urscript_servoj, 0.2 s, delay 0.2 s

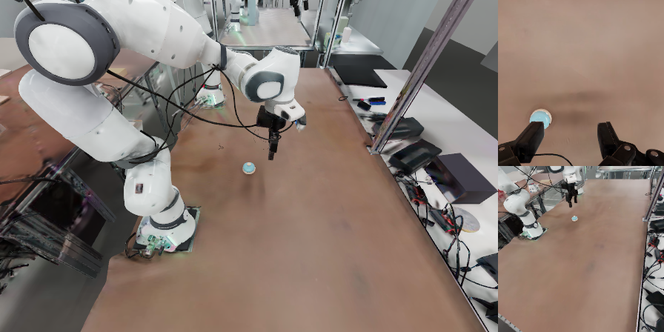R joints 16 -17 15 -141 5 122 31, 365 225 235, -3 -2 -100, -5 -100 2, 63. Camera 294 -375 776, -2 69 -72, 100 3 0
servoj([0.2724, -0.3041, 0.2667, -2.4559, 0.0938, 2.1221, 0.5426])
rq_move(0)

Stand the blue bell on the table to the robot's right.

servoj([0.3355, -0.2913, 0.3690, -2.5516, 0.1410, 2.2679, 0.6864])
